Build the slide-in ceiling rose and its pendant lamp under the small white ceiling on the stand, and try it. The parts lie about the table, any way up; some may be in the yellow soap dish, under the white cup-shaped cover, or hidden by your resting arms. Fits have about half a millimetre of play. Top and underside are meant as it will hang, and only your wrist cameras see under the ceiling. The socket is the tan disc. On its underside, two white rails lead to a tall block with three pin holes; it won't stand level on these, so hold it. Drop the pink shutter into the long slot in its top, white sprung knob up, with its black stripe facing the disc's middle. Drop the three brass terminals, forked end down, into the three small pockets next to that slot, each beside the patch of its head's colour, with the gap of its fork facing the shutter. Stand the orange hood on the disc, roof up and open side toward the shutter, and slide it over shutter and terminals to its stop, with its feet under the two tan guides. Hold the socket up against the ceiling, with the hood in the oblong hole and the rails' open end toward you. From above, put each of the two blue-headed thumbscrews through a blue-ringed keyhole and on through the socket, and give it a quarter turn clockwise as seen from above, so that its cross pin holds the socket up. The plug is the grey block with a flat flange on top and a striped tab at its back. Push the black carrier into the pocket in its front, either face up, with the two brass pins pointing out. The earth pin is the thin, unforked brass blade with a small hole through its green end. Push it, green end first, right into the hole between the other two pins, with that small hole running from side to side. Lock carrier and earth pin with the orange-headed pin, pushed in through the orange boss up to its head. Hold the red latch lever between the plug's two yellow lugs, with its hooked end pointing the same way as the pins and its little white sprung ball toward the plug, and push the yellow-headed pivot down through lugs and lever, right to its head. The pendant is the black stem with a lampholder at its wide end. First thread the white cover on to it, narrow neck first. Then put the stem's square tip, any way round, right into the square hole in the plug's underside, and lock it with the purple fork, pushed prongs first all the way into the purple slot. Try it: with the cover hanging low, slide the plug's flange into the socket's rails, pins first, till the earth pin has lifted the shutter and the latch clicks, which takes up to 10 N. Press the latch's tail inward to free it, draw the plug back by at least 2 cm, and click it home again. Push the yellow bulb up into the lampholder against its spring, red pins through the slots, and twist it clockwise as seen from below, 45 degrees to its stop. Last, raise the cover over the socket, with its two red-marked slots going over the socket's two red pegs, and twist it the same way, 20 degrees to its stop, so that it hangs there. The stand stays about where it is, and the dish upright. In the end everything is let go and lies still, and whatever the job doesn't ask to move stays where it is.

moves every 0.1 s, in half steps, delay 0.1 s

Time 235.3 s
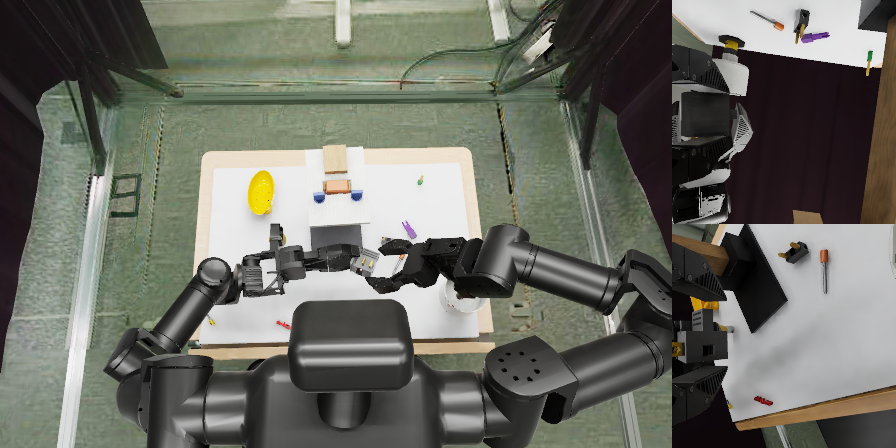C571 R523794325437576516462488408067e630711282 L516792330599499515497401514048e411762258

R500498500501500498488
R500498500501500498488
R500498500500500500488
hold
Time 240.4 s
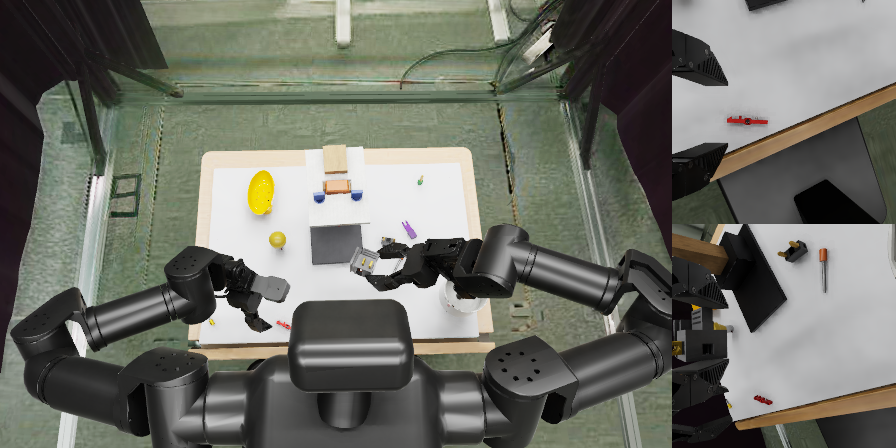C571 R523794324438576516462488408059e630711282 L463820300528595487468496405065e381728263

L498520495502504501500
L502522496
L502520495502502501500
L504518495504502502500
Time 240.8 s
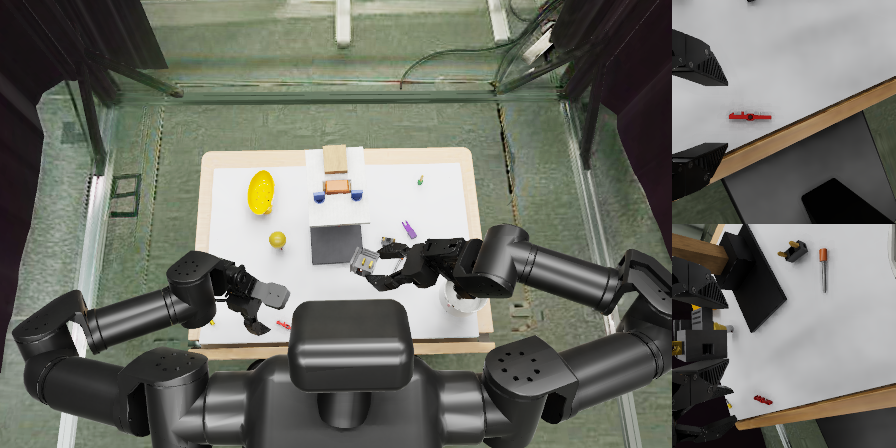C571 R523794324438576516462488408059e630711282 L462823299527596488466497406065e381729263

L504516495
L502516495502502501500
L502514496
L503508497
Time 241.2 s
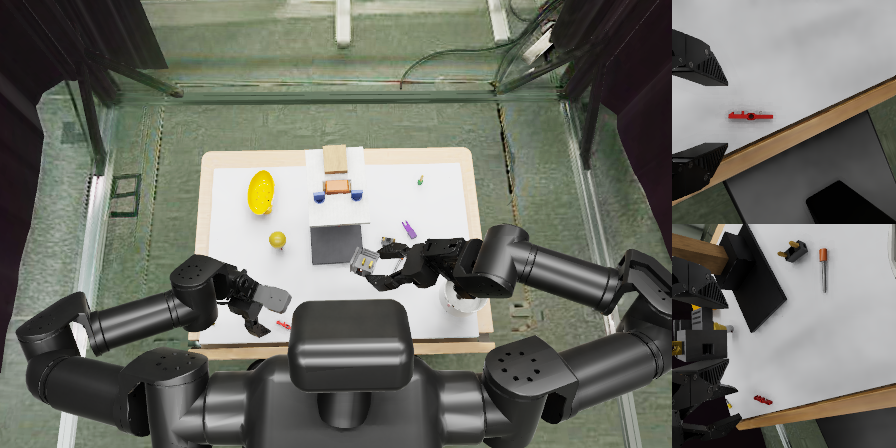C571 R523794324438576516462488408059e630711282 L462826298525596489465499406065e382730263

L504504500
L504502500
L503502499
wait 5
L502502501500502500460
